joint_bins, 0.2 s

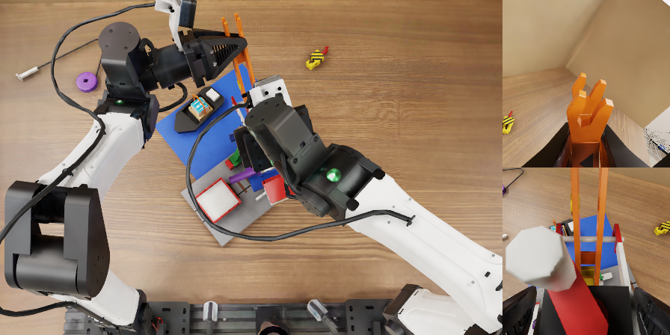R joints 46 83 69 -32 17 17, 318 6 238, 67 27 -69, 36 -93 -1, 73. L joints -7 102 63 37 62 -35, 437 48 300, 36 -93 0, -75 -30 59, 17. Camera 29 21 890, 31 1 -95, -1 -100 -1

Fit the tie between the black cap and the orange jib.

129 128 129 126 128 128 204 128 128 128 128 128 128 31
